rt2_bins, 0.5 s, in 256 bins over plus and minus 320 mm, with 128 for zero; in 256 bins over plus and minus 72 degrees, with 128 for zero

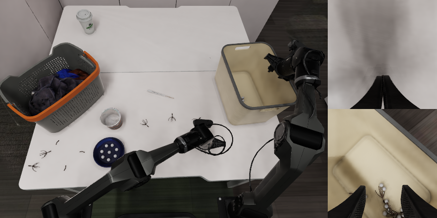R 494 -501 256, 46 -18 -87, -64 -75 -18, 39. L 265 -230 31, 13 -29 -95, -21 -94 26, 2. Camera -2 -2 866, 48 -5 -88, -3 -100 3

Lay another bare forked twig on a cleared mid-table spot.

0 128 128 128 128 128 128 153 128 128 128 128 128 128 195
